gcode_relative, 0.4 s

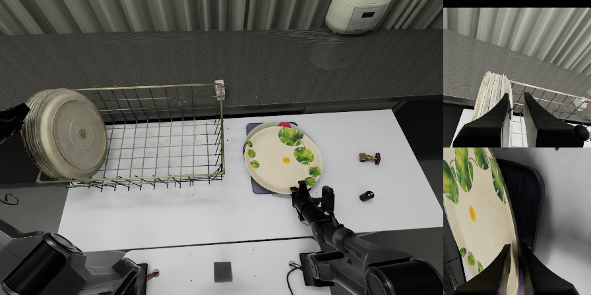R 244 -272 41, 72 6 -69, -69 -7 -72, 10. L 384 487 404, 93 -16 -32, -5 -94 33, 16. Camera 4 5 865, 47 -3 -88, -6 -100 0

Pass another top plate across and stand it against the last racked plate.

T1 G91 G1 X0.1 Y0.1 Z5.4 A-0.1 B0.0 C-0.1 S0.0
T2 G91 G1 X-1.3 Y-39.7 Z10.4 A8.3 B-0.8 C-3.9 S22.9
